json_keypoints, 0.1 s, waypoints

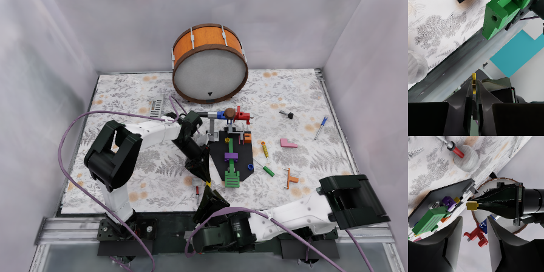R 98 19 108, 70 41 -58, 20 67 71, 31. L 156 26 88, -45 -61 -65, 1 -73 68, 4. Camera -126 23 853, 51 2 -86, 0 -100 -2
{"right": {"points": [14.4, -30.1, 178.2, 93.3, 1.8, 89.9, 103.6, 36.2, 126.4]}, "left": {"points": [210.2, 98.7, 166.1, 156.1, 16.7, 96.1, 156.0, 34.5, 79.6]}}

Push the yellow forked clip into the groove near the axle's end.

{"right": {"points": [22.3, -23.6, 167.4, 98.7, 8.6, 77.2, 109.1, 42.9, 112.1]}, "left": {"points": [210.2, 98.1, 166.8, 155.7, 17.9, 95.4, 155.8, 32.5, 81.7]}}
